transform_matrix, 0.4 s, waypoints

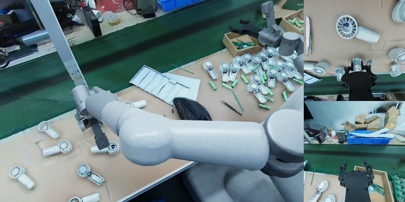R 564 -229 152, 96 14 -26, 13 -99 -3, 70. L 464 562 31, 15 0 -99, 1 100 0, 29. Camera -8 545 903, 45 -24 -86, -48 -88 0
right matrix: 0.265 0.133 0.955 0.564 0.007 -0.991 0.136 -0.229 0.964 -0.029 -0.263 0.152; gripper: 0.070
left matrix: -0.989 0.009 0.146 0.464 0.008 1.000 -0.005 0.562 -0.146 -0.004 -0.989 0.031; gripper: 0.029

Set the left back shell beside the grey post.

left matrix: -0.990 0.016 0.141 0.463 0.016 1.000 -0.002 0.564 -0.141 0.000 -0.990 0.018; gripper: 0.042
